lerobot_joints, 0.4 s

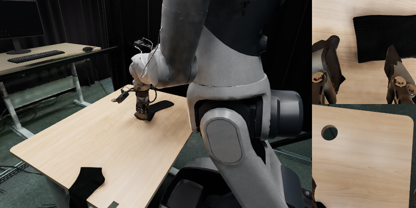R joints -93 -71 85 -107 -75 3 39, 459 -249 187, 80 10 -60, 13 -99 2, 121. L joints 70 -102 -51 -64 71 49 -67, 293 -29 29, 1 -5 -100, 20 -98 5, 49. Camera -130 619 503, 42 -77 -47, -88 -48 1
{"right_j1.pos": -93.4, "right_j2.pos": -71.1, "right_j3.pos": 84.5, "right_j4.pos": -106.7, "right_j5.pos": -74.9, "right_j6.pos": 3.4, "right_j7.pos": 38.7, "right_grip.pos": 100, "left_j1.pos": 70.3, "left_j2.pos": -101.6, "left_j3.pos": -50.5, "left_j4.pos": -63.8, "left_j5.pos": 71.4, "left_j6.pos": 49.1, "left_j7.pos": -67.3, "left_grip.pos": 41}

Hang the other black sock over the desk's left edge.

{"right_j1.pos": -93.4, "right_j2.pos": -71.1, "right_j3.pos": 84.5, "right_j4.pos": -106.7, "right_j5.pos": -74.9, "right_j6.pos": 3.4, "right_j7.pos": 38.7, "right_grip.pos": 100, "left_j1.pos": 71.0, "left_j2.pos": -103.3, "left_j3.pos": -52.9, "left_j4.pos": -61.5, "left_j5.pos": 72.9, "left_j6.pos": 46.9, "left_j7.pos": -65.7, "left_grip.pos": 0}
